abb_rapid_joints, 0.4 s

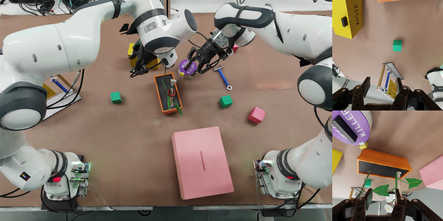R joints 38 22 -13 -110 59 111 50, 439 -97 196, -40 63 -67, -83 -55 -2, 48. L joints -39 23 -21 -88 31 76 18, 398 169 316, 7 64 -77, -98 -11 -18, 56. Camera -77 22 1045, 34 0 -94, -1 -100 0
T_ROB_R: MoveAbsJ [38.3,22.2,-13.0,-110.1,59.0,110.6,50.2], vmax, fine, tool0;
T_ROB_R: g_MoveTo 48.3;
T_ROB_L: MoveAbsJ [-39.0,22.6,-21.2,-87.9,31.2,75.9,17.6], vmax, fine, tool0;
T_ROB_L: g_MoveTo 56.4;

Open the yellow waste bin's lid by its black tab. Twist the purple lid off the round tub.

T_ROB_R: MoveAbsJ [43.6,29.9,-16.9,-94.5,39.2,112.5,60.2], vmax, fine, tool0;
T_ROB_R: g_MoveTo 48.2;
T_ROB_L: MoveAbsJ [-39.5,18.9,-22.8,-101.8,44.5,82.4,29.9], vmax, fine, tool0;
